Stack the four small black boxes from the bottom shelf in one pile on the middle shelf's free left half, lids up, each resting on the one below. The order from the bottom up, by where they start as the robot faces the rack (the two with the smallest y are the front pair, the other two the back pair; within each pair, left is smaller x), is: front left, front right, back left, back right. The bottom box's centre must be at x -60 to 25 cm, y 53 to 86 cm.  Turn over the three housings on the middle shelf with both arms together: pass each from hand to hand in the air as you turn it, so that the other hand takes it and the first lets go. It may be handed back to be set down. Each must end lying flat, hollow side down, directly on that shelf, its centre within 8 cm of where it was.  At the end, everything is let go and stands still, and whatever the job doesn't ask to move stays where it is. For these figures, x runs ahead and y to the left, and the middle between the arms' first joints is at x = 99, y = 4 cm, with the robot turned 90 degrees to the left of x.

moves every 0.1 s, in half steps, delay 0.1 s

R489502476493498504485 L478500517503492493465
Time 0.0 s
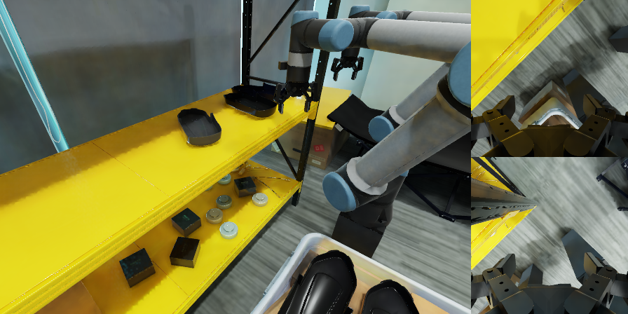C534 R632587548502600499599498516085 L552588450501600496599500516085

R479504451486496507485 L456500534507486486465
R469506425478494510487 L422500564512474475468
R467506418476494511500 L405500580515470468483
R459506407471494514500 L387500594517466464500
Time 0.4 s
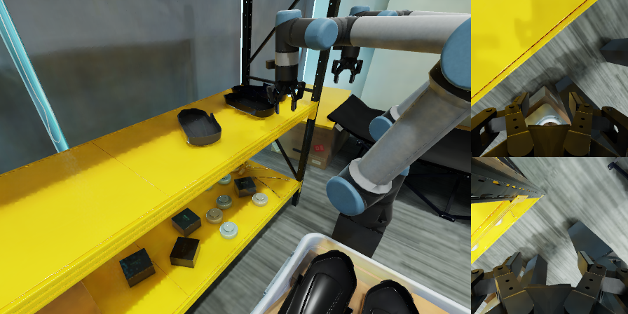C534 R628587537497599488598505518070 L541587460514599503595486528050

R457504399469494516500 L386500595519468461500
R447504381462492518500 L384500599519470461500
R442504373459492518500 L384498599521472460500
R432502362453492519500 L382498600521472462500
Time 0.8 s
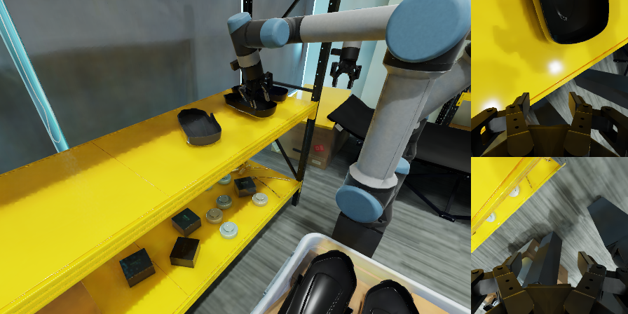C534 R618587518487593467596521520070 L520586478535592520582460541050

R427500361450492519500 L382498598522472461500
R421494360444492521500 L387498594521476462500
R416492364442492517500 L393498588522478464500
R411488367438494515500 L417498567516482473500
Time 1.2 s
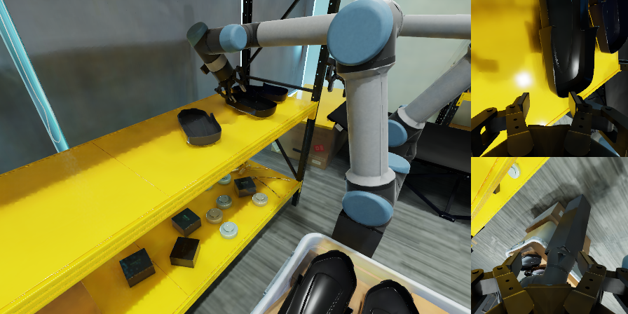C534 R604586493478575438591539515070 L499585496550577539563437545050

R407486372436496512500 L436500548510486479500
R406482387432500507500 L470502520505494489500
R405482400432500502500 L486504507501498494500
R420486431446502498500 L501506497
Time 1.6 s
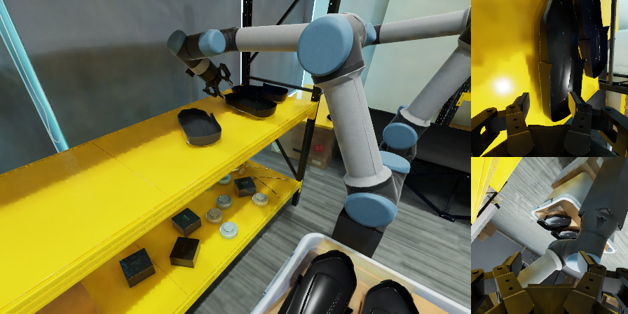C534 R589583474476547415589546500070 L491584502554571546555429545050

R438490450459502496500 L501504497
R468496478481502496500 L501504497
R488500489492500498500 L501504497
hold
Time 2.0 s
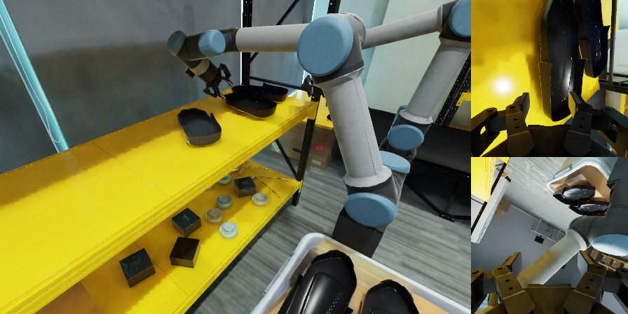C534 R579581466475527407589544489070 L491585502554571545554429545050

hold
hold
L517524515
L536546532
L560570551
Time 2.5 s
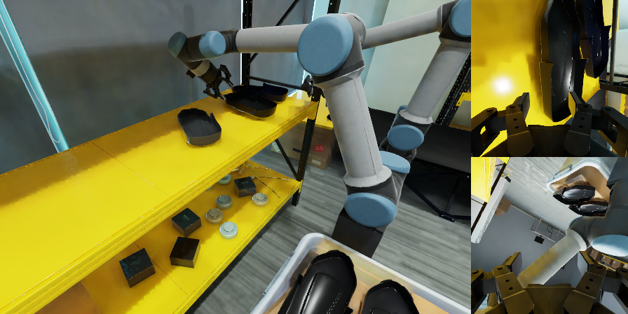C534 R579581466475527407589544489070 L494589504554571545554429546050

L569576560
L565568555
L552554545
L541536533
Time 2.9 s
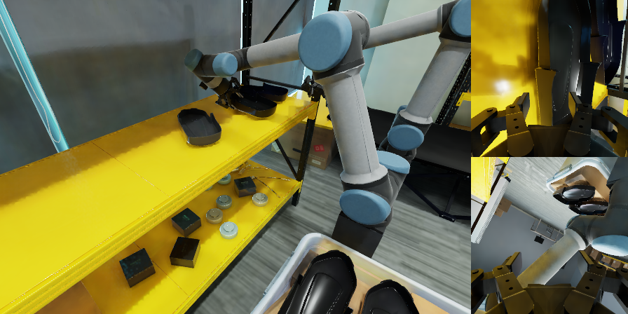C534 R579581466475527407589544489070 L504602513554571545554429546050

L536532529
L527522523
L521514517
L512506511503500501460
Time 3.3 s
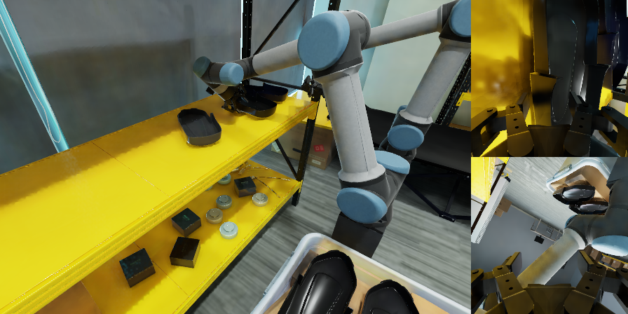C534 R579581466475527407589544489070 L509608517554571545554430546050

L509502506502500499460
L505498504500502500460
L504496502500502500463
L502498503501502502463
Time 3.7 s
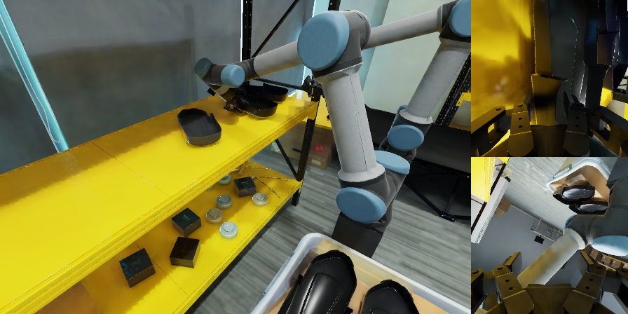C534 R579581466475527407589544489070 L510608517555571545554429546036

L502498503501500502463
hold
hold
hold
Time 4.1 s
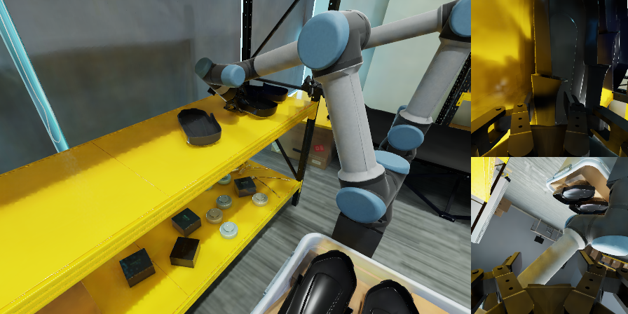C534 R579581466475527407589544489070 L510608518554571545554429546036

hold
R473492503485514503500 L501466502
R448484506473528506500 L500432500
R408476513457550507500 L493420497491500508490
R388474519451564506500 L488432493484498516490
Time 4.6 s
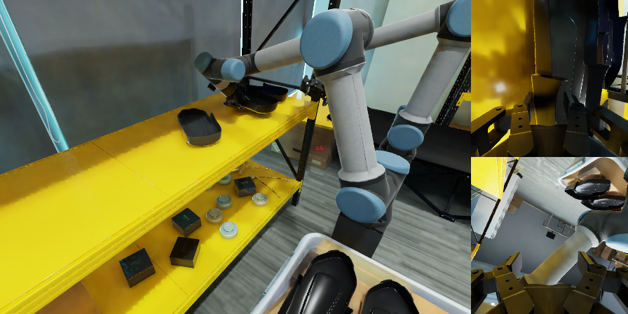C534 R573579466465516408586544475070 L510602518554571545555430546036

R370482529452576501500 L474442483465494538490
R368490533456580496500 L464438476451492552490
R368502540470582491500 L453430469440488564490
R375504543473584489500 L451424466438486565490
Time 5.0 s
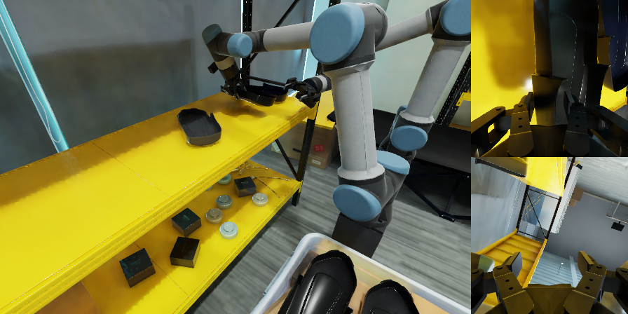C534 R548576472422491438558528423070 L504590514529593522568464564036

R382510547485582488500 L450418464442484568490
R388514548488582486500 L451412463443486569490
R401516549497576488500 L452408465446486567490
R408516549500574486500 L456406467450486565490
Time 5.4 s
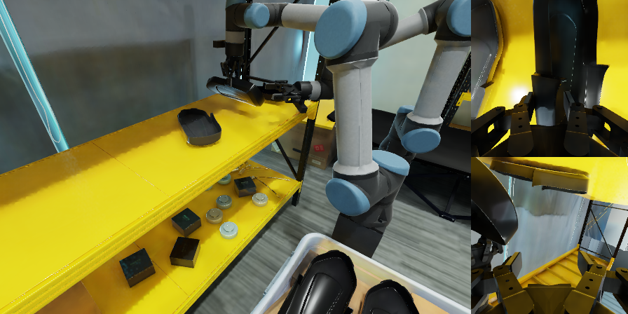C534 R530577479402495479520519404070 L497577508491599491567513574036

R432512538503556491500 L466422474462488552490
R448510527502544492500 L474442483473492539490
R476506514502520496500 L486474493487496521490
R487504506501510497500 L493490500494498509490
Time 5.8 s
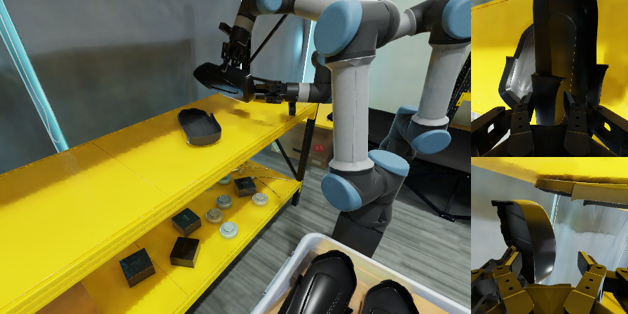C534 R518579486401501515485520403070 L491563503462586467551549570036

R497504502
R496502501
R497502502 L499504503
R497502502 L499504503
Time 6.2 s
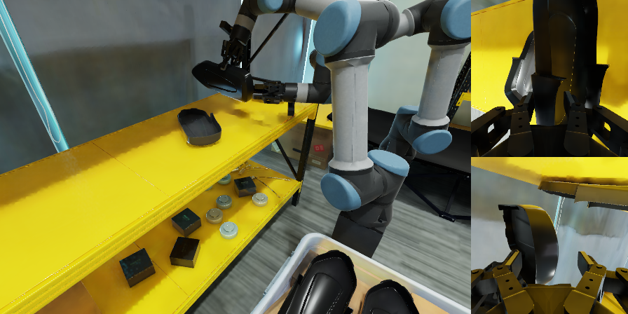C534 R518579486401501515485520403070 L490563503462586466551550570036

R498502501
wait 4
R479502504
R458502506503500498500
R441502508
R439500509504500495500
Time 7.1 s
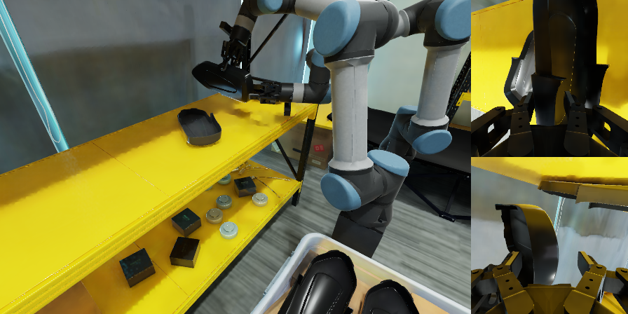C534 R513579486401502515485521403070 L490564503462586466551550570036

R443502509502502496500
R450502507504502495500
R472502504503502498460
R487500502502500499460
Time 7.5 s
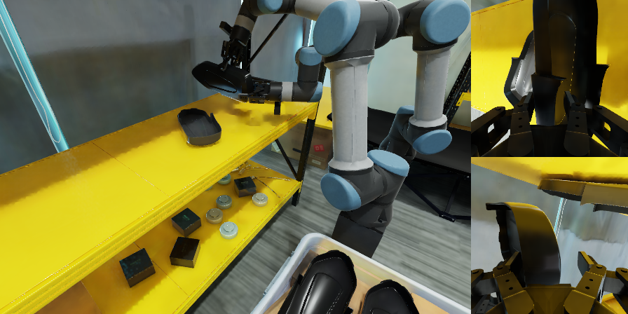C534 R504579488401504516485523404069 L490564503462586466551550570036

R498502501500500500460
R500500500500500500460
R500500500500500500463
R501500497500498500471
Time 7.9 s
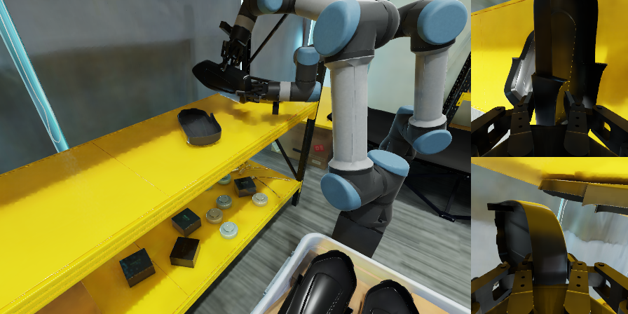C534 R503580488402504517485523404029 L490564503462586466551550570036

R501500497500498500471
R501498497500498500471
hold
hold
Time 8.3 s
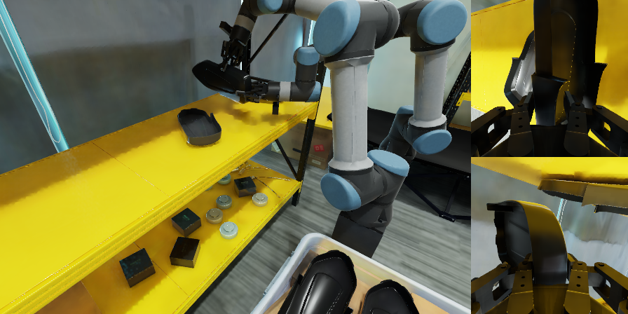C534 R503580488401504516485523404029 L490564503462586466551550570036

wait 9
L502500499502500499526
L502500499502500499526
L502500499502500499526
L501498497500500500517
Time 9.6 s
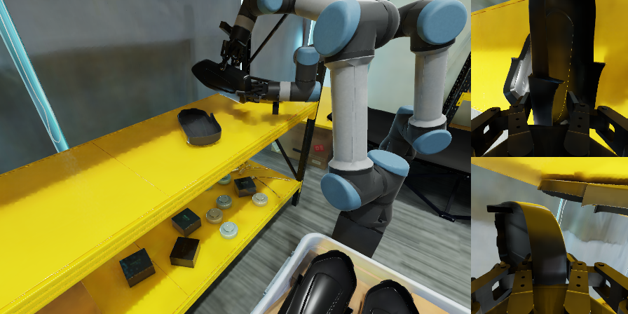C534 R503580488401504516485523404027 L490564503462586467551549570057

R500498500500500500473 L501498497500500500505
R500498500500502500473
R500498500500502500473
hold
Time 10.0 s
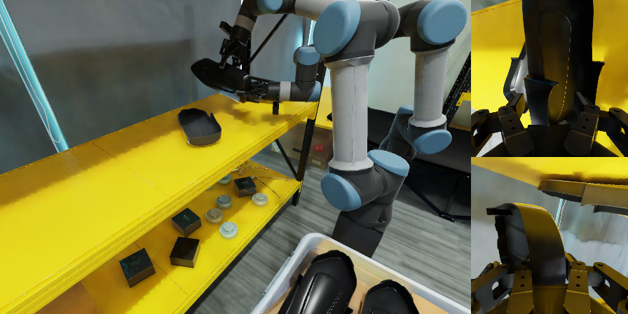C534 R503580488401504516485523404027 L490564503462586467551549570062

hold
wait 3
L511476509
L522452519
R506496508486506507490 L531432528
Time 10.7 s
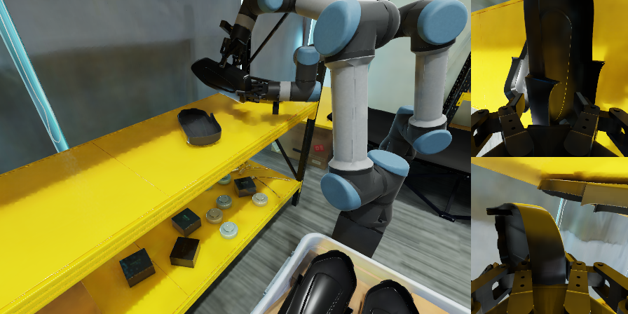C534 R503579488401504516485523404027 L492559504462586467551549570062

R510492515471514514490 L529434529
R517484525448522527490 L529462536511500495488
R522480529438526534490 L528490542521498488488
R528480532428528541490 L538514561545498477489
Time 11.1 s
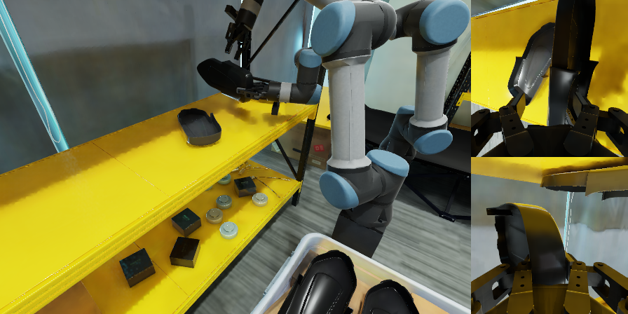C534 R504578491403498525475501403027 L497551509463588470552546572055

R530480531430526542490 L548514576558496471500
R533482531430524547490 L557510589570498465500
R533484531431522548490 L558506591571498462500
R536488529432520550490 L560498590572502459500
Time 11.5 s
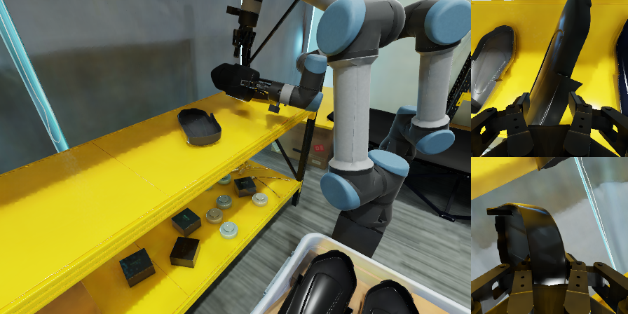C534 R510573498413487547467446423027 L507553525484598510556501583050

R536492529433518552490 L560494590570502461500
R536496529435518553490 L557486582565504461500
R535500527436516555490 L553484575560504464500
R533504524440514554490 L539484555546506472500
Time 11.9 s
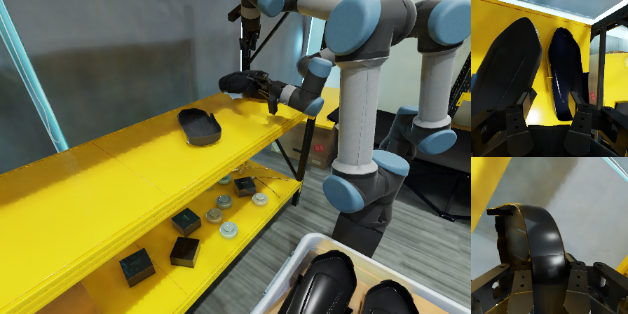C534 R517571504424482563484412456027 L518551540508587549552454572050

R532506522445514554490 L528488539534504479500
R524508518458510542490 L512494518518502491500
R518508512469508533490 L504500507507500496500
R508506504487502516490
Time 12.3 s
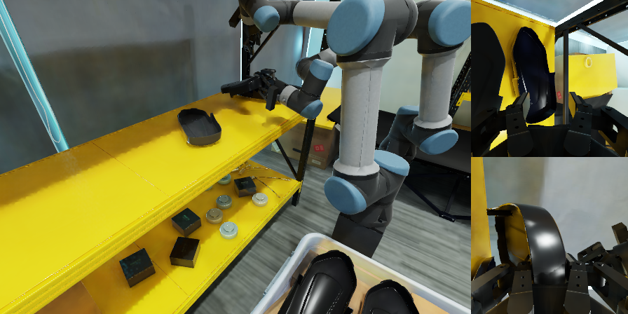C534 R521571507435481573510402483027 L522550545516577562549439563050

R503506501493502507490
R499506498
R500504500
R500506500
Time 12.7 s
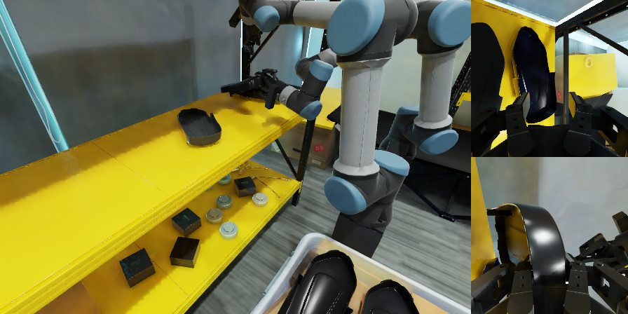C534 R522571508436481575513402486027 L522550545516577562549439563050

R499506498
R500504500
hold
hold
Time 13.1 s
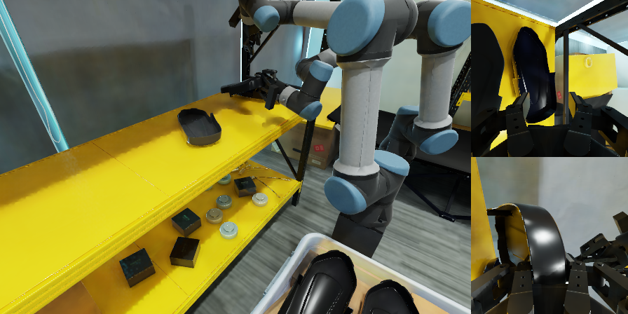C534 R522572507436481574513402486027 L522549545516577562548439563050

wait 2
R499520498502496499490
R497538499503494501490
R497554499503492501490
R497556499502492503490
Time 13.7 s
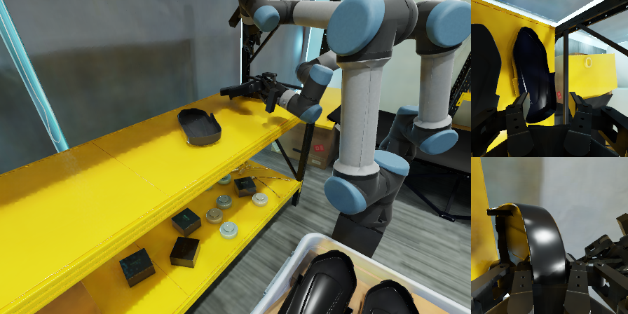C534 R521577507434480572514402485027 L522549545516577562548439563050

R497552499501494502490
R497544499501494502490
R498526501503498501540
R501514502503498501540
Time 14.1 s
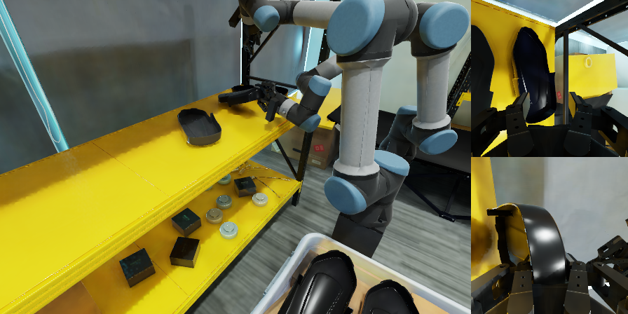C534 R521585507431479569515402485027 L522549545516577562548439563050

R501504502500500500540
R501504502499500498540
R497510499493494490537
R495516496489490483525
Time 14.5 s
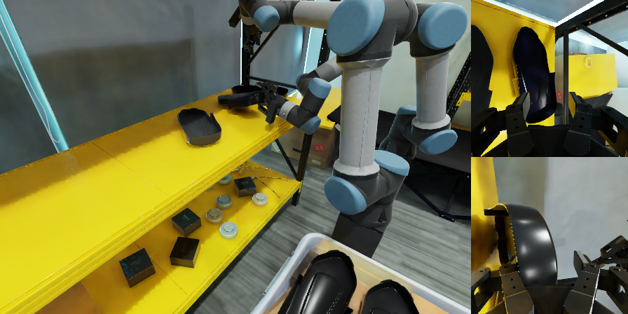C534 R521586507430480569514402485072 L522549545516577562548439563050

R493526493481482474513
R492528491477482472500
R492530491473478467500
R492530491472478466500
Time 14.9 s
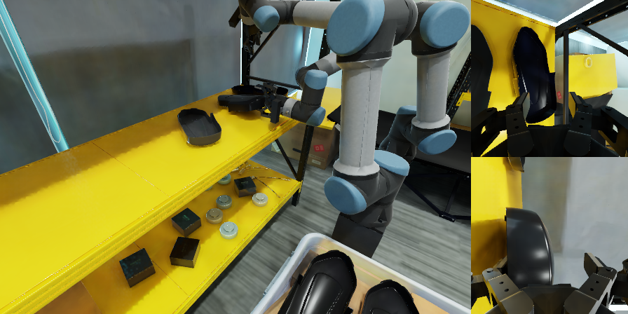C534 R520592506422499563499400497085 L522550545516577562548439563050

R492530491470476462500
R491532489470476462500
R497524488476480471500
R501520487482484476500
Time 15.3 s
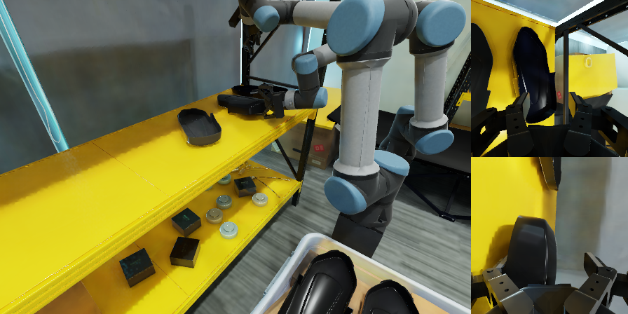C534 R519599504417529548474404513085 L522550545516577562548439563050

R530508473491492489500
R553500457497496495500
R566496451
R555494456
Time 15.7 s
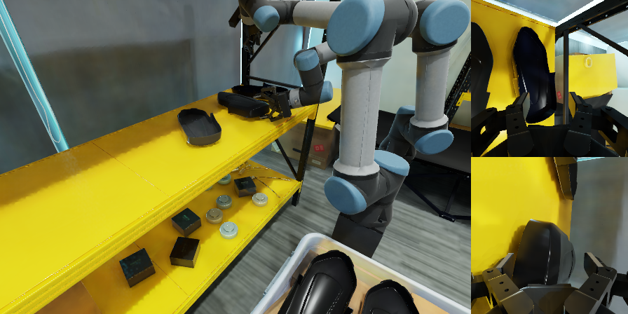C534 R526601497417538542466407516085 L522550545516577562548439563050

R532494476
R514494488
R502494499
R502494499
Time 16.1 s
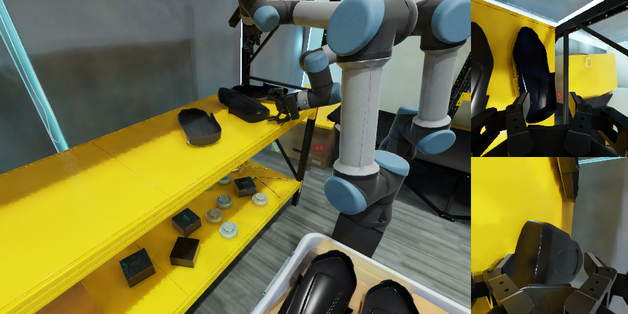C534 R530601494417538542466407516085 L522550545516577562548439563050

R500494500
R500494500
R500496500
hold
hold
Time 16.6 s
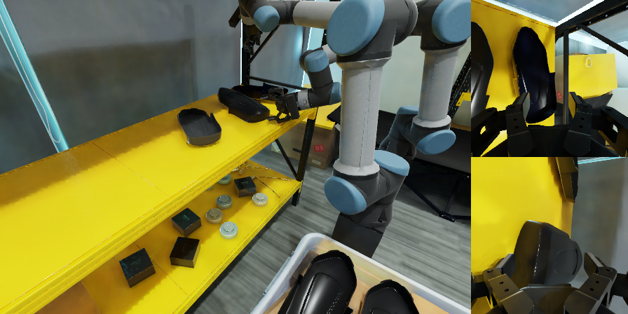C534 R530601494417538542466407517085 L522550545516577562548439563050

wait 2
R518478491
R535458481
R551436504511502502485
R552432535522502504485
R557416575538504503487
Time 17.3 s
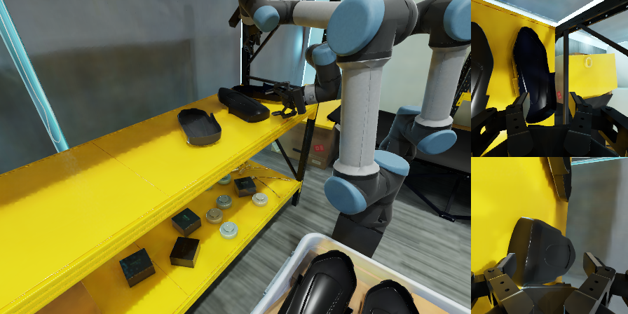C534 R536593493417535543467406514077 L522550545516577562548439563050

R561402592545504503500
R563390602550508500500
R560388601550510496500
R557386599549512491500
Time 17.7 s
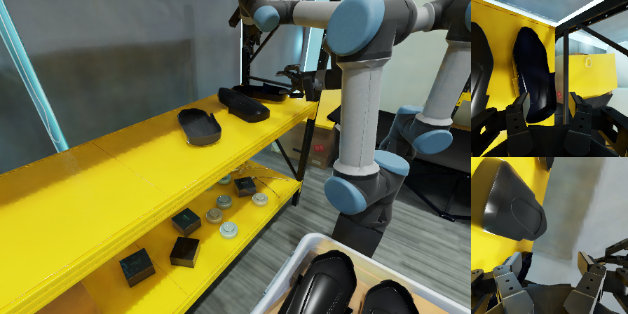C534 R548572511419518555468406485070 L522550545516577562548439563050

R557386599547514488500
R555384598546516486500 L498522494509496499500
R554382596545516484500 L498542487518494495500
R551386591542516484500 L502574474530488494500
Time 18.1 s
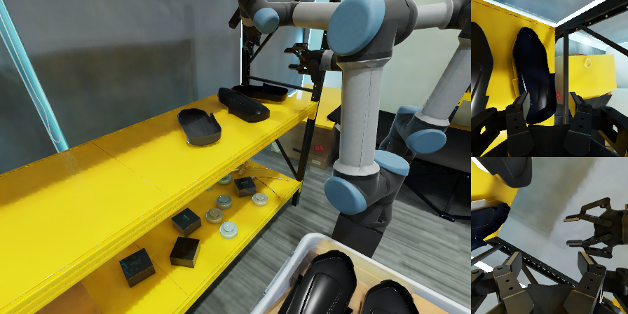C534 R558551529425507566459417462070 L521554544516574565547436561050

R548390586539516483500 L507584467537486494500
R536414568529514486500 L525596462536478503500
R527434552523512487500 L539596464530474509500
R515468526510506493500 L559590470516466516500
